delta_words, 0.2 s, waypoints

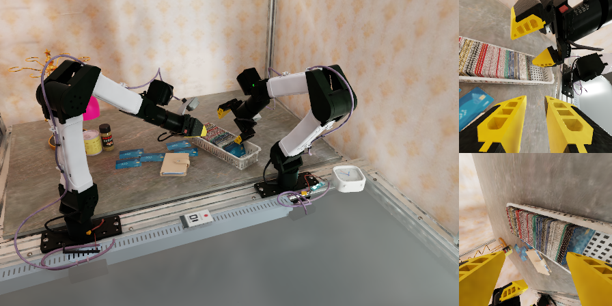R 1 592 1109, -54 76 36, 55 64 -54, 90. L -92 569 1029, 81 52 27, 53 -45 -72, 27. Camera 694, 0 53 85, 100 0 0

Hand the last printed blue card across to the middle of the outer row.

R right 1 up 1 tipaway 0 open 1 L right 30 up 20 away 30 tipaway 6 ccw 10 tipright 3 close 1
